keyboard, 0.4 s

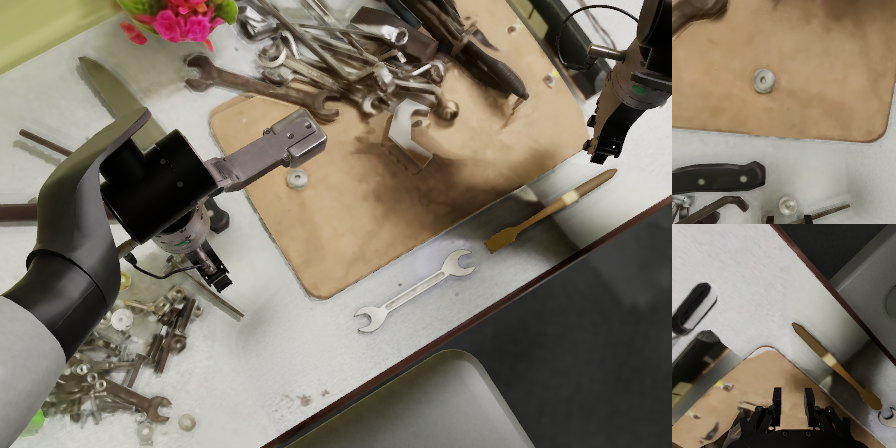R 282 850 320, 0 100 0, -24 0 -97, 22. L -145 890 192, 1 100 -1, 61 -1 -79, 29. Camera 941, 0 97 25, 100 0 0

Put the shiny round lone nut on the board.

L> a1 f7
